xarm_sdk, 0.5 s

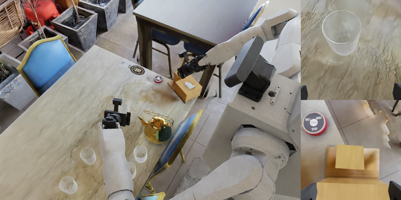R 456 -396 156, 50 -23 -84, -41 -91 1, 74. L 607 49 147, 26 -65 -72, -92 -38 1, 88. Camera 131 499 1236, 30 -47 -83, -85 -53 -1
right.set_servo_cartesian([456.0, -396.1, 156.1, 179.6, -33.3, -24.2])
right.set_gripper_position(703)
left.set_servo_cartesian([607.4, 48.5, 146.8, 179.0, -44.2, -66.8])
left.set_gripper_position(831)

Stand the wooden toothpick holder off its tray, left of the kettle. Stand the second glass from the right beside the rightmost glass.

right.set_servo_cartesian([455.9, -396.1, 155.9, 179.6, -33.2, -24.2])
right.set_gripper_position(712)
left.set_servo_cartesian([630.5, 17.7, 140.7, 179.4, -42.7, -65.5])
left.set_gripper_position(842)
